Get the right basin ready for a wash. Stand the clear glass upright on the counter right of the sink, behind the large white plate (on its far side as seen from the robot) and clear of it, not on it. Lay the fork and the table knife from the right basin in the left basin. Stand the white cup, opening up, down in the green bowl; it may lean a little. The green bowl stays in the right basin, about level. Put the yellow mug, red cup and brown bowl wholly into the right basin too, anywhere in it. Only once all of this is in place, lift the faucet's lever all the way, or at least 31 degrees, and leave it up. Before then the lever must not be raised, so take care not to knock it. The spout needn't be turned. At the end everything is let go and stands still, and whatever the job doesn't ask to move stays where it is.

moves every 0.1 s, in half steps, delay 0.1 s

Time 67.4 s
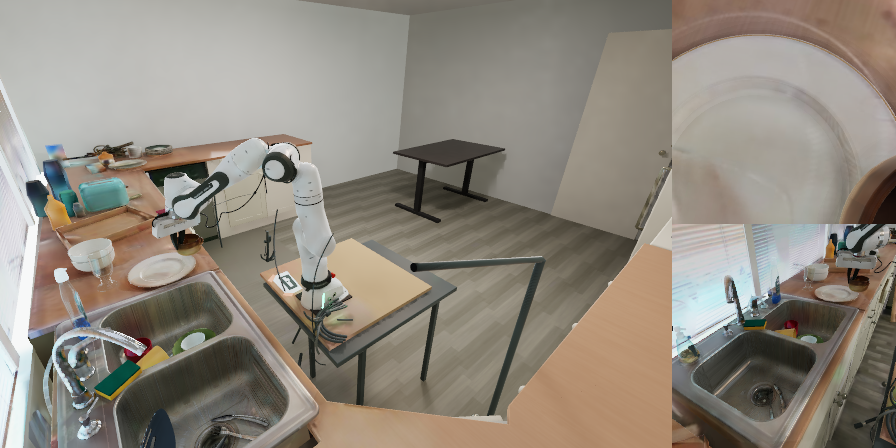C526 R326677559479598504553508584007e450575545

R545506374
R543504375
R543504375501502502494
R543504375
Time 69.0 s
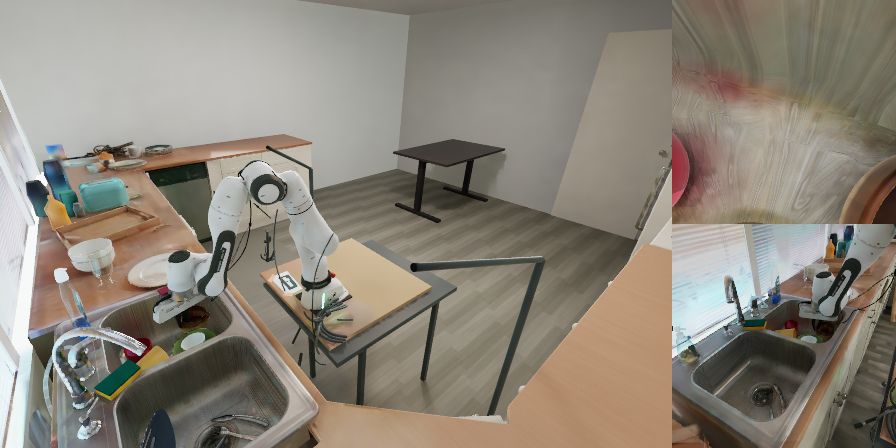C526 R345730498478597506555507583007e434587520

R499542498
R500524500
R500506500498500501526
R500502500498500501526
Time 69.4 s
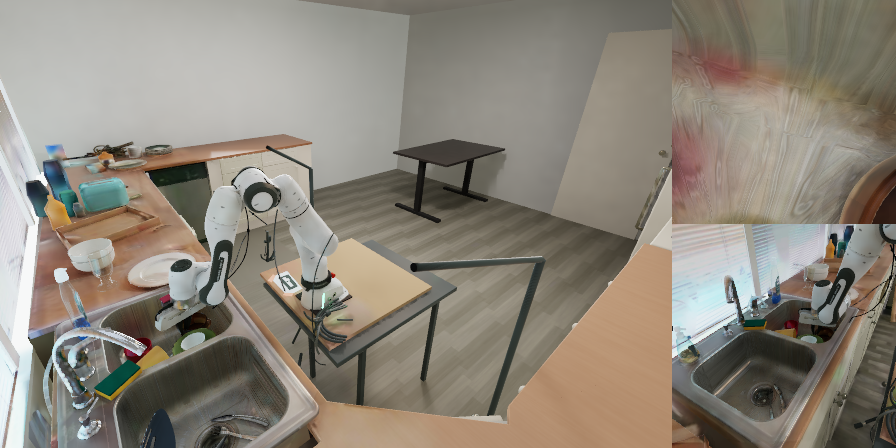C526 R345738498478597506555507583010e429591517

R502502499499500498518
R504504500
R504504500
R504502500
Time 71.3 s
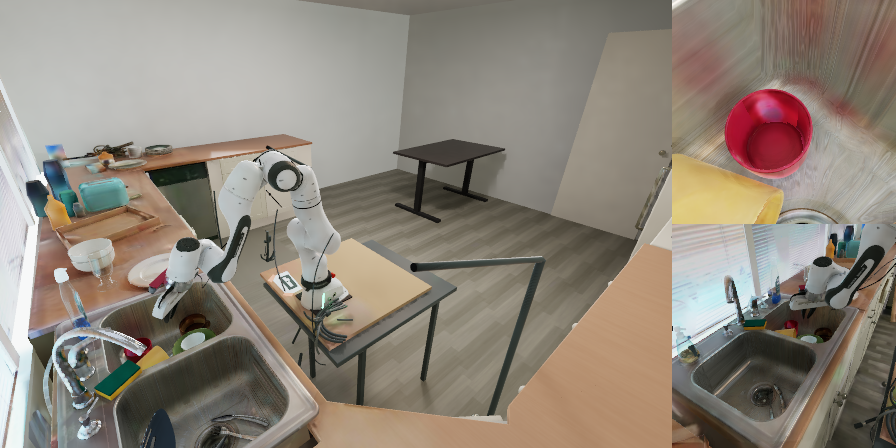C526 R344703479457590498505504600019e448578527

R495430395500446528492
R495432395497446527494
R495434401495448526494
R494436404492448524500
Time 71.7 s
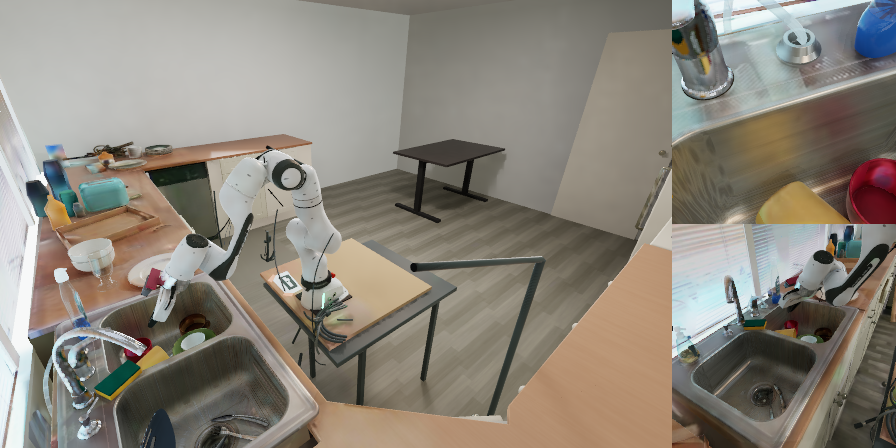C526 R343688456445580477464502593007e450577527

R493448419493458520494
R492462439493466515500
R495482470496482508500
R498496490
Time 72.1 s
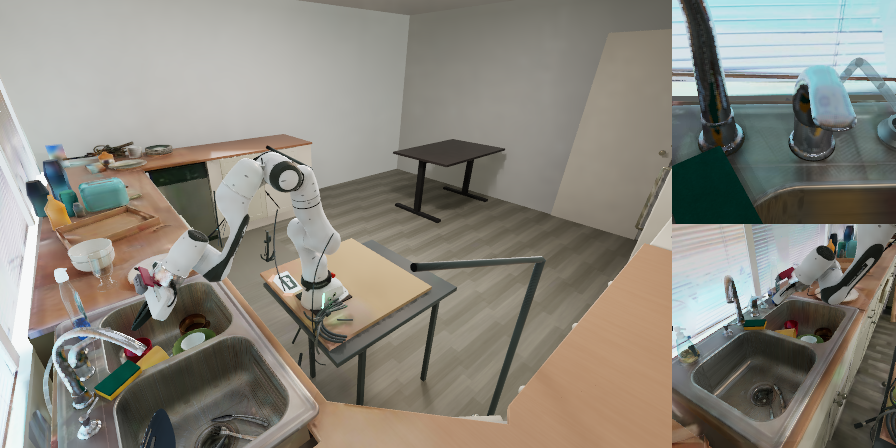C526 R342677441444571457439500580000e448578525

R503506501
hold
hold
hold
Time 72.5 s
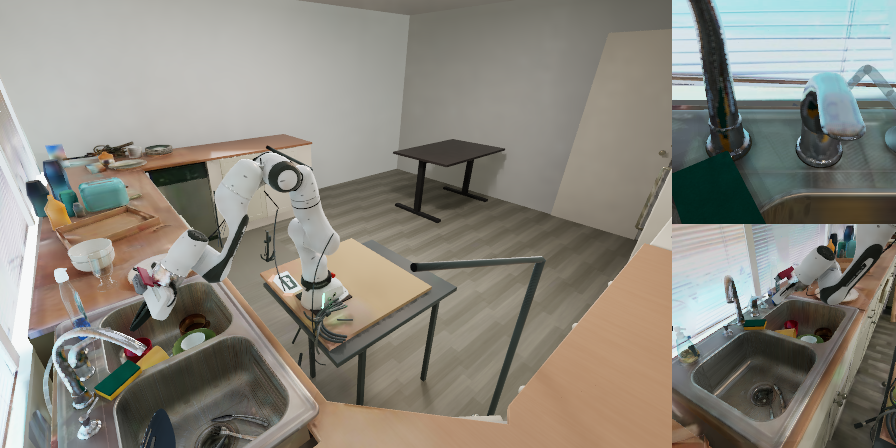C526 R342677440444571456438500579000e446579525

hold
R482500487
R464500473
R449500461
R451502461
R461490470
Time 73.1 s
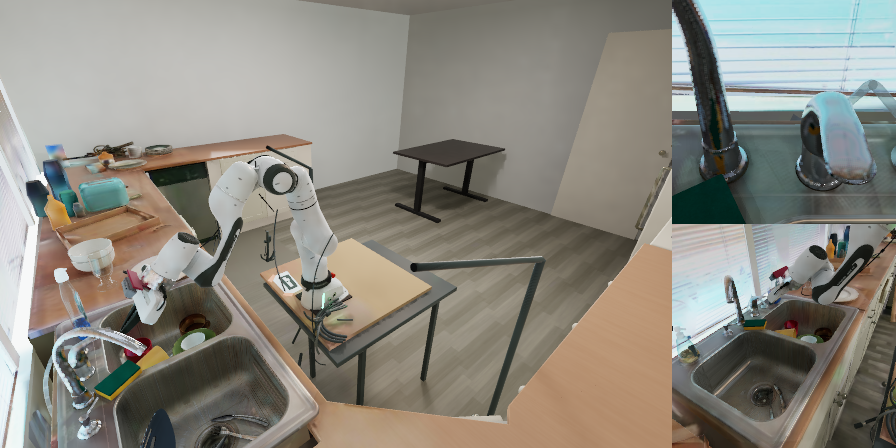C526 R335677435444571457439500579000e442581524

R467478476
R476472481
R478474481
R476474481
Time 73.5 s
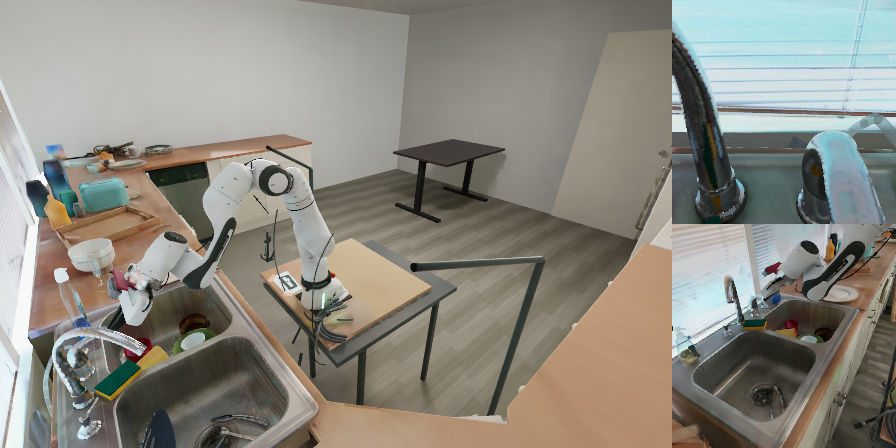C526 R329673431444571457439500579000e438583524

R473476480
R473478480
R473480480
R473482480
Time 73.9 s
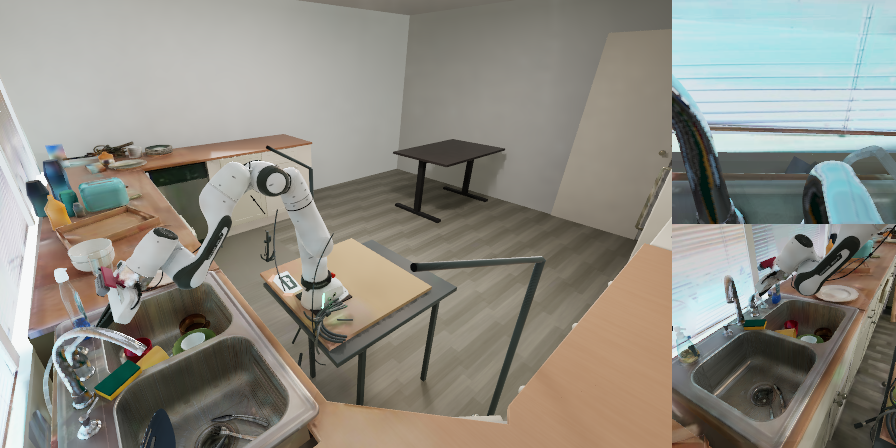C526 R325668427444571457439500579000e436584525

R476484481
R478488482
R479490484
R486494490
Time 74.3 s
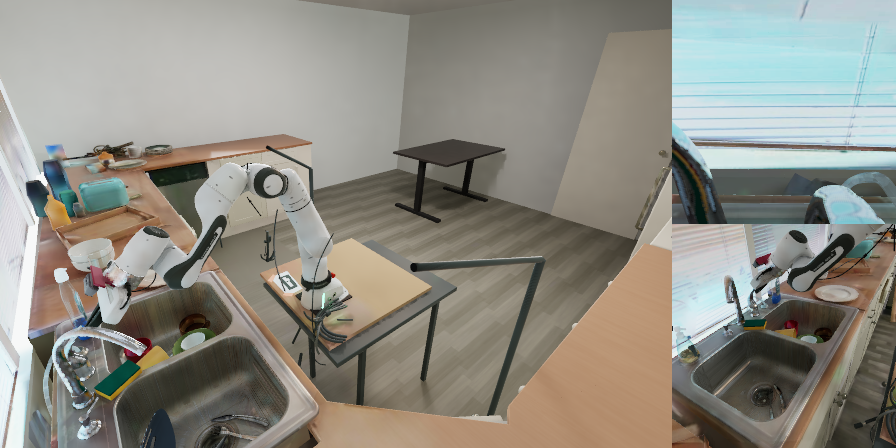C526 R321665424444571457439500579000e433586524

R492498496
hold
hold
R521508516
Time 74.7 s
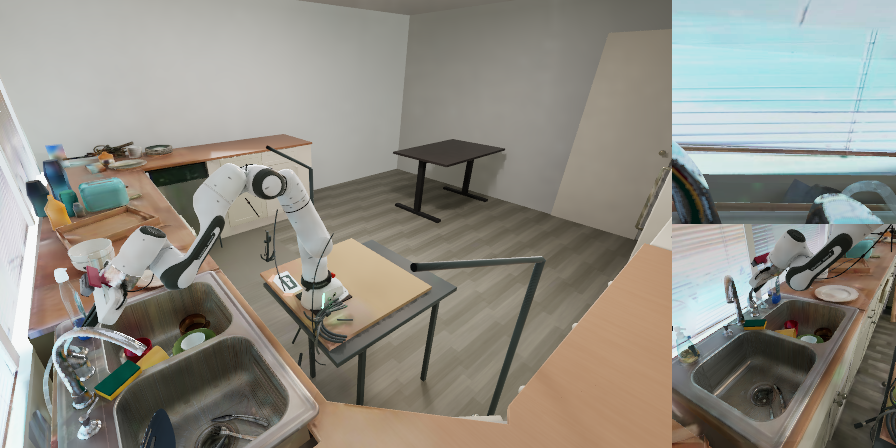C526 R319665423444571457439500579000e433586524

R542516531
R561510550500502500514
R565496555500502500510
R554492542500500500519
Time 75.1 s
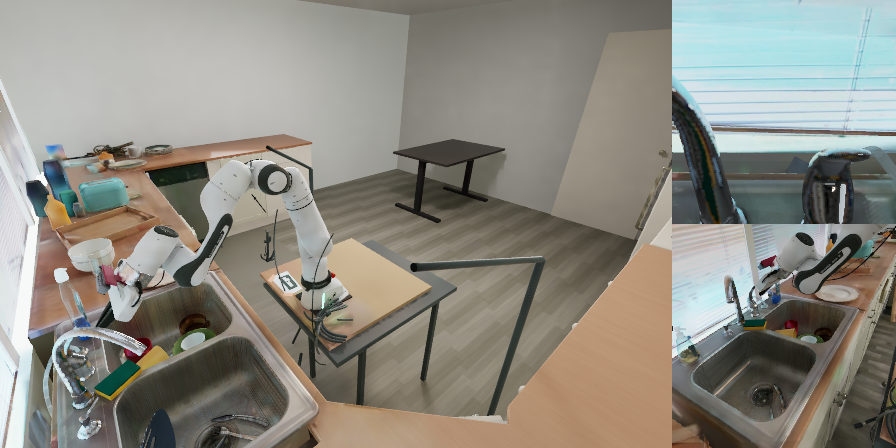C526 R328667430444571457439500579007e438583526

R542496531500500500512
R531498525500500500521
R531494525500500500515
R534492528500500500522
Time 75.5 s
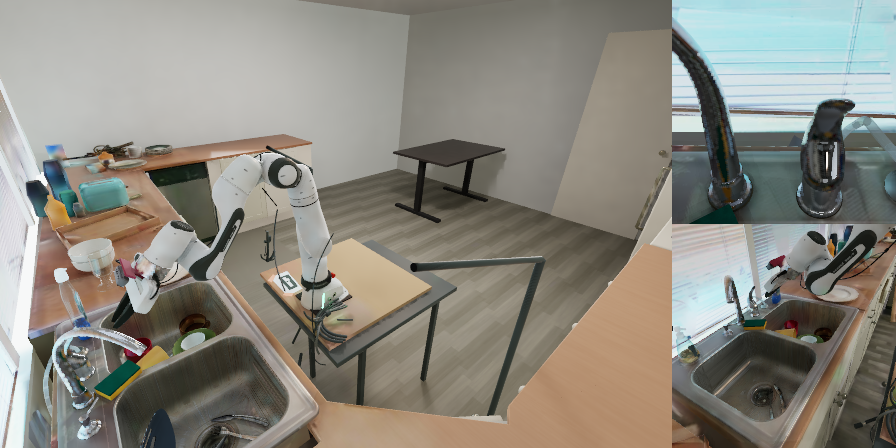C526 R336666436444571457439500579031e446578530

R534496528500500500515
R531496525500500500519
R528496524500500500513
R522496518500500500513
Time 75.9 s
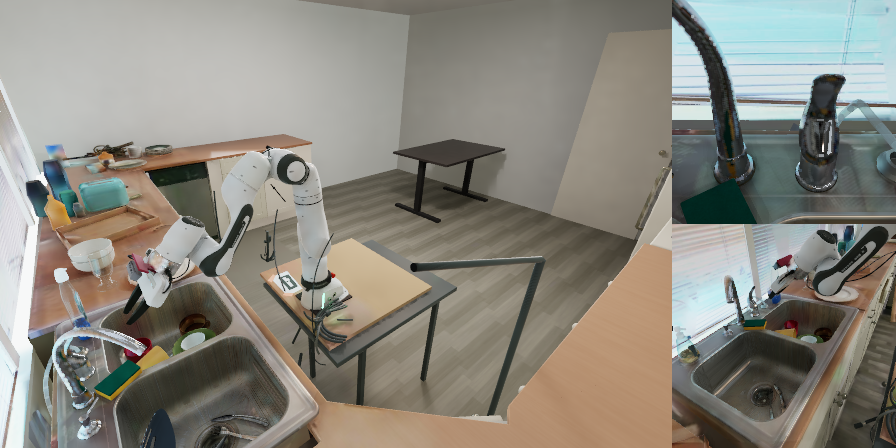C526 R342665441444571457438500579057e452575532

R518496513500500500507
R509498507
R503498503
hold
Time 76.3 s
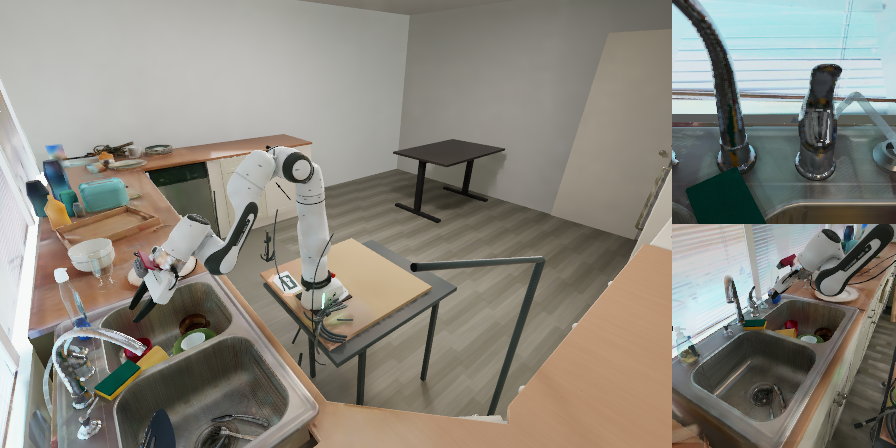C526 R345665443445571457438500579067e456574533

hold
hold
hold
hold
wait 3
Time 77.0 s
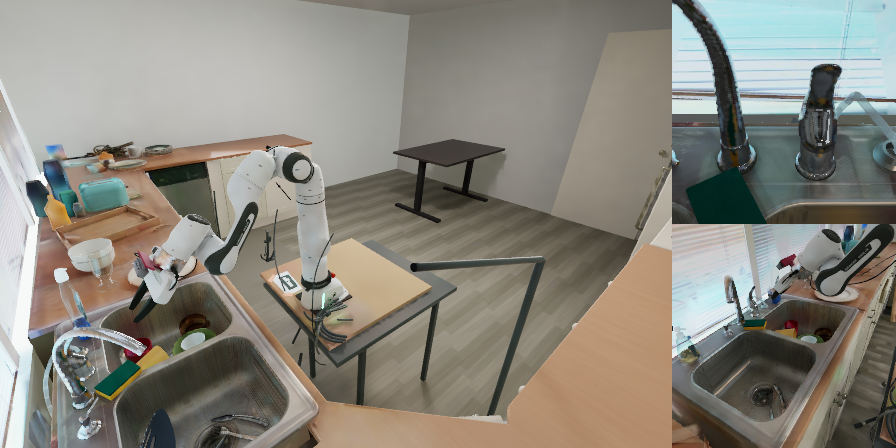C526 R345665443444571457438500579067e456574533

hold
hold
hold
hold
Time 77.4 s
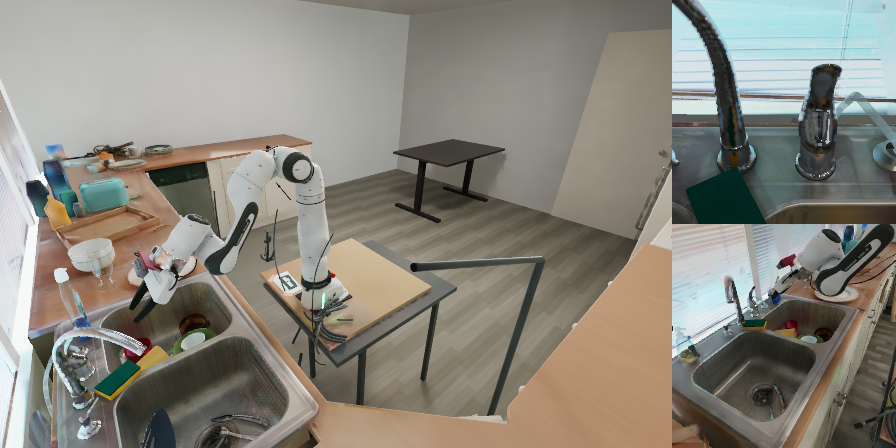C526 R345664443444571457438500579067e456574533

hold
hold
hold
hold
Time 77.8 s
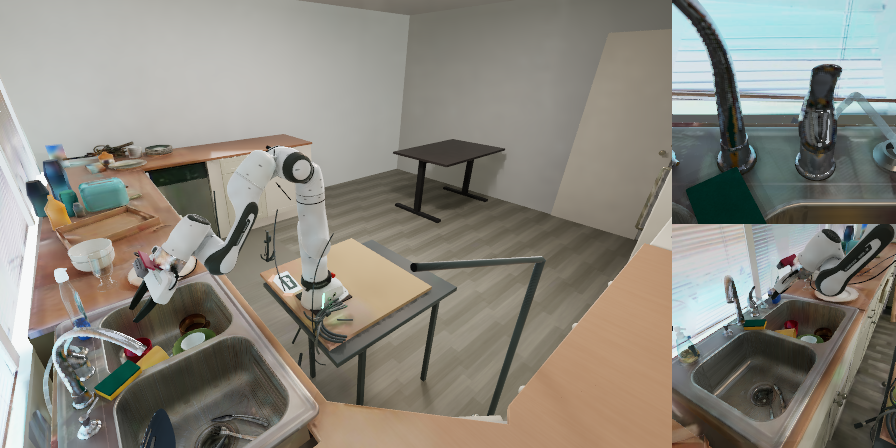C526 R345664443444571457438500579067e456574533

done
